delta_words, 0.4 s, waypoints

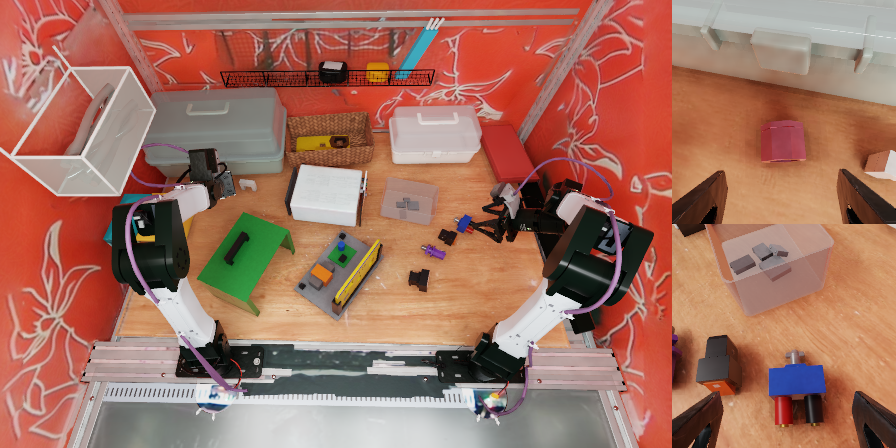R 373 766 468, -68 59 43, 59 8 81, 69. L -364 777 600, -24 71 66, 96 6 28, 56. Camera 845, -2 86 51, 100 2 0

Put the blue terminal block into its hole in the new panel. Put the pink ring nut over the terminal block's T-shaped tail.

R left 7 down 12 away 8 tipaway 6 ccw 2 tipleft 2 open 1 L left 5 up 5 away 5 tipaway 2 ccw 2 tipleft 2 open 1
